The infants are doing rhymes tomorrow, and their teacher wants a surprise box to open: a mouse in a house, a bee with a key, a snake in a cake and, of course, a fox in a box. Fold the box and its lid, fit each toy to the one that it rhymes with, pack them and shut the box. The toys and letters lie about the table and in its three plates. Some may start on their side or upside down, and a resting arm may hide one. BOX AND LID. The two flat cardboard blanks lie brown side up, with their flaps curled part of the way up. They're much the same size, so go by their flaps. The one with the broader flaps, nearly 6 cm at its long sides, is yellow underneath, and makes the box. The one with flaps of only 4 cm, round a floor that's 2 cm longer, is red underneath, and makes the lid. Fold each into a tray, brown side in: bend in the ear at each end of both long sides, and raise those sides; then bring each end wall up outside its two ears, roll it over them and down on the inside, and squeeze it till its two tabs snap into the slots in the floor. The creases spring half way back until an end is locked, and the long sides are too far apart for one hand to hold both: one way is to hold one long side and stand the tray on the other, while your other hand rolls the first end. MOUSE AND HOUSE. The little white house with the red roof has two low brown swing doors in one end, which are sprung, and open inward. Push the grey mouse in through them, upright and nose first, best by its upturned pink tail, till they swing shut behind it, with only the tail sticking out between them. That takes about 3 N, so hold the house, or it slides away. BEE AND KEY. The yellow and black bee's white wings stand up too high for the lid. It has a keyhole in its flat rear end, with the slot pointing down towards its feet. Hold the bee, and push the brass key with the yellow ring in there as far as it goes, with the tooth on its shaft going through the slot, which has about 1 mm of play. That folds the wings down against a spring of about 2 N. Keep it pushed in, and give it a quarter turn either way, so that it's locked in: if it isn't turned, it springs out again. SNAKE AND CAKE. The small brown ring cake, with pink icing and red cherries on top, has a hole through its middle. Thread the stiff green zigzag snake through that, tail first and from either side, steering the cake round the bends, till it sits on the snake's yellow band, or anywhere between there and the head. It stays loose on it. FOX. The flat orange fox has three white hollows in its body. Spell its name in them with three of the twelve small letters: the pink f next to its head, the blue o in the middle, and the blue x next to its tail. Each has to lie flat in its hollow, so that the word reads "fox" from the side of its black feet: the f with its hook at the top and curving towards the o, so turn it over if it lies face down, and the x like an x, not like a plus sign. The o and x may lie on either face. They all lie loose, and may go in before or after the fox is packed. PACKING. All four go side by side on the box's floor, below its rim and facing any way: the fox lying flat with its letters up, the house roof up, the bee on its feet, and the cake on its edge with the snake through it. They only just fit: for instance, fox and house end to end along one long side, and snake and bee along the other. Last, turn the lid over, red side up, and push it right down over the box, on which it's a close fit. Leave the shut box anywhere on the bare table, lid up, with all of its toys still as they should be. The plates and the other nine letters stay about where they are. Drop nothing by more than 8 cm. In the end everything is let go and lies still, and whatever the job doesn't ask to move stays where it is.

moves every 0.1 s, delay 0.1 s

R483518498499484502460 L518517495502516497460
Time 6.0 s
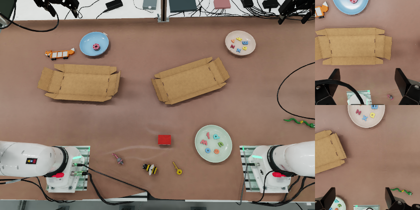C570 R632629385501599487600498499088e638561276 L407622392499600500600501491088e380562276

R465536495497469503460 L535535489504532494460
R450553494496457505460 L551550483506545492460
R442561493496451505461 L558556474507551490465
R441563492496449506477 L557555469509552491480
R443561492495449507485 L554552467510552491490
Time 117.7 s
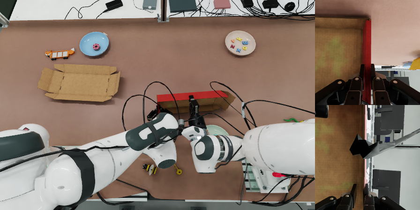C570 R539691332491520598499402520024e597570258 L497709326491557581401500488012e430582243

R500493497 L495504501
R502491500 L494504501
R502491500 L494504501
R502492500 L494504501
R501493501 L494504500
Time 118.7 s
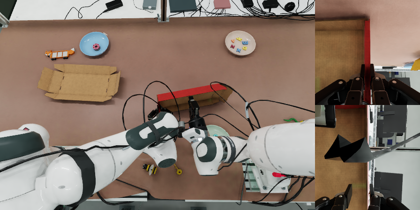C570 R538690330489522597497402522035e600569258 L498709327491558581401501489010e430582243

R503497488499501500500 L494504500
R506494473497501500500 L494504499
R509492466496501499500 L494504499
R515494472489501499500 L495498499
R521496483483501498500 L495492499
R526500495477502497473 L495486498501499501490
R529501503474503497473 L496480498
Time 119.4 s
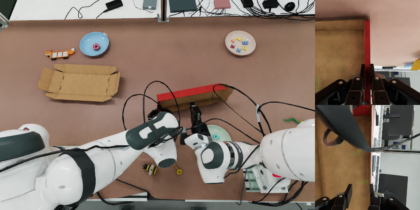C570 R539690322487528595495404528035e606566257 L498709327491558581401501489010e430582243

R529501508472504498476 L492478500493499500490
R528502509472504498492 L489476502484499498490
R527502508472503498500 L485476503476499497490
R525503507473503498500 L479477503471498496490
R524503507473503499500 L475479501468497495490
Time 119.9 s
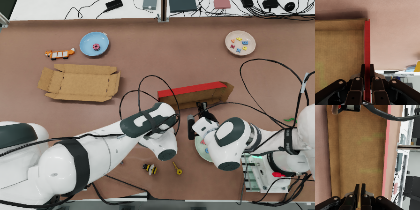C570 R549692325490561579490421560007e630560265 L498707331492566575401499490010e427579248

R523502508474503499500 L474481498468498495490
R522502508474503499500 L476485494468498495490
R521501509474503499500 L479489491469499495490
R520501509474503499500 L482492490470500495490
R519500510475503499500 L484494490470500495490
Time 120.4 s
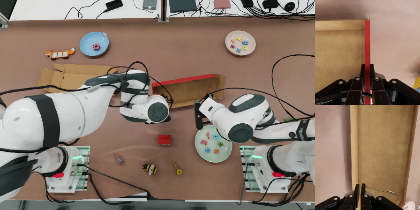C570 R557694326494582557487443581007e644560268 L491704337493587548401499487010e417571262

R519500511475502499500 L485497491470500495490
R518500512476502499500 L486499492470500494490
R516499513476503500500 L488500493471501495490e495499513
R513498513476503500500 L490501494471501495490e503504512
R513497513476503499500 L494505494471502496490
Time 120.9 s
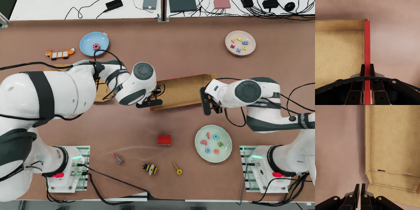C570 R567697329498597523485477596007e652562272 L483708341499599510401500486010e414571272

R513496514477503497500 L498510495471502496490
R507494513484503498500 L499516498470502497490
R500492512492503499500 L501518499469502496490e531532531
R496493510497503499500 L504518499470502495490e532536532
R495494507499503499500 L506516497473502496490
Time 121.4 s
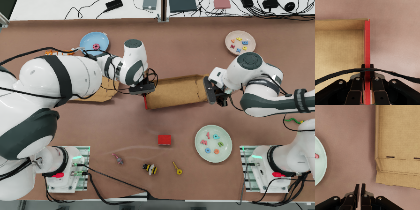C570 R572697330499600501484499599007e654563276 L476714345503597476401500485010e420577281

R495494508499503499500 L509513495477503496490
R496494509499504499500 L512508491484502497490
R497494510500503499500 L515504487489502497490
R498497509 L516497483492502497490
R500500506 L518493480493502496490e506503495
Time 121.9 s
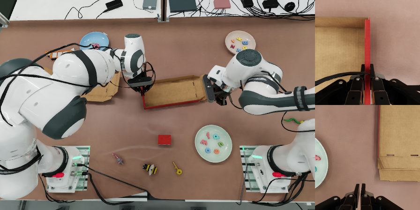C570 R571696331499600499487501599007e654563277 L473723350503591460401497486010e428588291

R501502503 L517494480494502496490e505502494
R501503501 L516496480494502496490
L515498480495502497490
L515501480495502497490
L515503480495502497490
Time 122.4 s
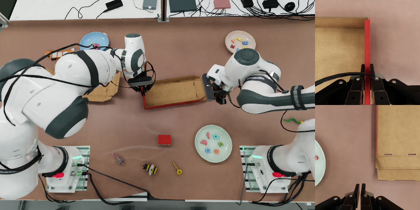C570 R571696332501600500487501599007e652562277 L474723349504591458401498486010e429589291

L515503480495502497490
L515503480495502497490
L515503480495502497490
L515503480495502498490
L515503481495502498490
L515503481495502498490
L515503480495502498490
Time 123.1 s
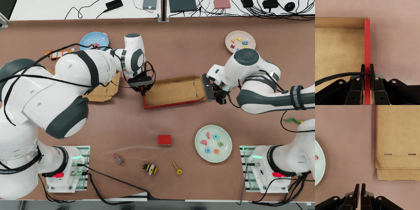C570 R571696332501600500487500599007e651562277 L474723349505591458401498486010e429589291

L515503480495501498490
L515503481496501497490
L515503481496501497490
L515503480496501498490
L515503480496502498490
L515503480496502498490
R500500500 L500500500500500500490
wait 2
L503495495
L505490492
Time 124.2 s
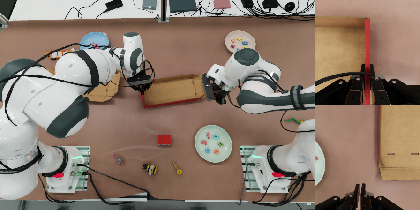C570 R571696333501600500487500599007e651562277 L473723352505591459401498485010e429590292

L506490490
L507490489e497494496
L508490488498502499490e497494496
L508490487498502499490
L508490487498502499490
R496513506500499500492 L508490487498502499490
R491526512500499500492 L508490487498502499490
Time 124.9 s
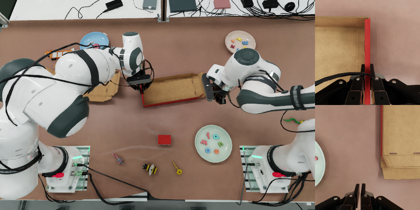C570 R570696333500600500487500599007e651562277 L472723353505591460401498484010e429590292

R488539518501498499493 L507490488498502499490
R492536518503499496500 L504490490
R493540523505498493500 L501490493
R491542525506498492500 L498491496
R489545530506497493500 L497493498
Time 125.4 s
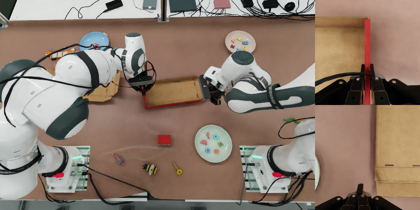C570 R566706333493600494487505599000e634562277 L475722350505591459401499487010e429589291

R494537530508497491500 L496496499
R499542525507497490500 L496499500
R502545519505498492500 L496501500
R501534521503499495500 L498501501
R500522526502499496500
